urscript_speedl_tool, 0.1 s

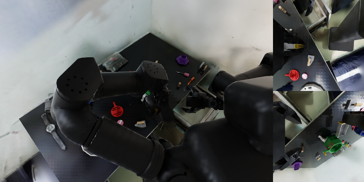R 267 740 444, -45 72 53, 6 -57 82, 94. L 98 704 342, 0 100 2, -97 1 -25, 9. Camera 767, 1 83 56, 100 -1 0

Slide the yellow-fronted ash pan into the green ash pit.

speedl(in_tool([0.000, 0.000, 0.000, 0.00, 0.00, 0.00]), a=5) # right
rq_move(0) # right
speedl(in_tool([0.000, -0.046, 0.011, 0.00, 0.01, 0.05]), a=5) # left
rq_move(255) # left
